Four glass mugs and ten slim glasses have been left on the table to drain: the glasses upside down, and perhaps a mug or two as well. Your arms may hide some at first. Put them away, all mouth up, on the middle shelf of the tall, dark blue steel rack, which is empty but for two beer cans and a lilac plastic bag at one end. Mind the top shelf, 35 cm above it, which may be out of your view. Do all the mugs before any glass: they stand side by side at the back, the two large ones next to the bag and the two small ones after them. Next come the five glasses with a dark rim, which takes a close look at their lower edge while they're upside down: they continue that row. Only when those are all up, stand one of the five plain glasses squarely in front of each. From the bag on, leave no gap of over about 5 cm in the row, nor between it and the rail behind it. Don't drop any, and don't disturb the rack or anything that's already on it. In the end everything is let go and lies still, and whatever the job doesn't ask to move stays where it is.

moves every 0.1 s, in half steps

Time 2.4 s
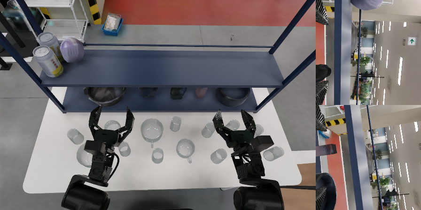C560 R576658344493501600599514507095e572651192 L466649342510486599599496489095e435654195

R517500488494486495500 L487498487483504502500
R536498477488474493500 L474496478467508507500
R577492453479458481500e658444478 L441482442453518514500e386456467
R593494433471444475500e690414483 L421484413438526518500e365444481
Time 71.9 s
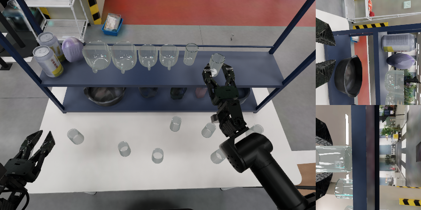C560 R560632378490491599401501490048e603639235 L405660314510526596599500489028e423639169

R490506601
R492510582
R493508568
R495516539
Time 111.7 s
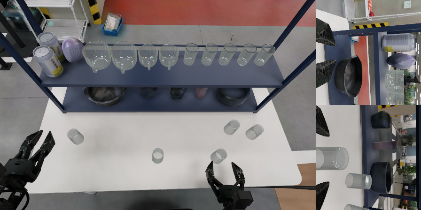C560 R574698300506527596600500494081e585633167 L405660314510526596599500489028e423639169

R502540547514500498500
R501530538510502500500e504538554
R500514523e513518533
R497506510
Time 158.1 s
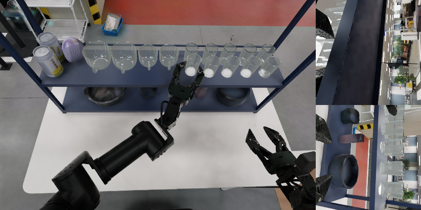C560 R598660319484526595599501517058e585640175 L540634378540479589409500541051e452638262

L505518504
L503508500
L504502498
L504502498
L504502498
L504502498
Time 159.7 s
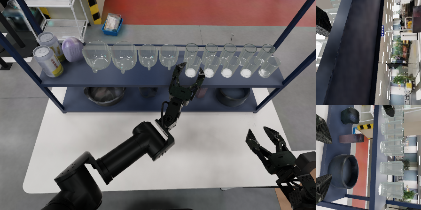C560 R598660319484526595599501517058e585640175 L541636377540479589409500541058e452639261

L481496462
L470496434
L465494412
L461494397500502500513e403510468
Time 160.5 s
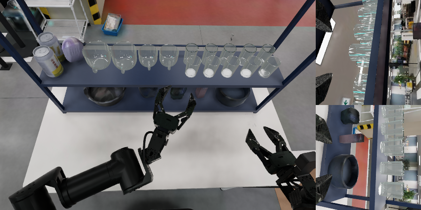C560 R598660319484526595599501517058e585640175 L526632347540479589409500541076e425643249

L483500457500500500505
L493500477
L497504490
hold
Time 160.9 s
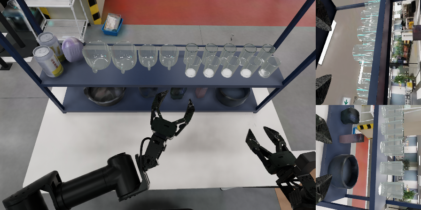C560 R598660319484526595599501517058e585640175 L525632343540479589409500541079e422643247

hold
hold
hold
hold
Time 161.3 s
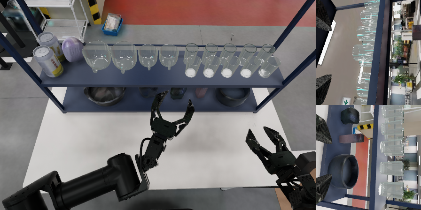C560 R598660319484526595599501517058e585640175 L525632342540479589409500541079e421643247

hold
hold
hold
hold
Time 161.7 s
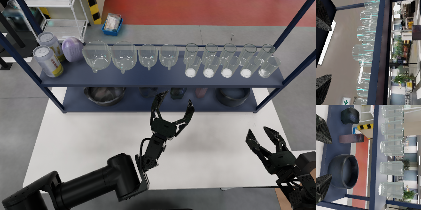C560 R598660319484526595599501517058e585640175 L525633342540479589409500541079e421643247

hold
hold
hold
hold
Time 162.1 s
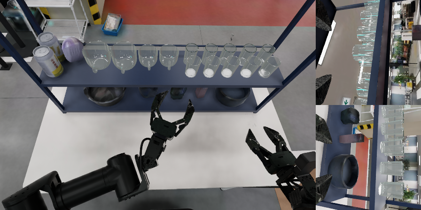C560 R598660319484526595599501517058e585640175 L525633342540479589409500541079e421643247

done
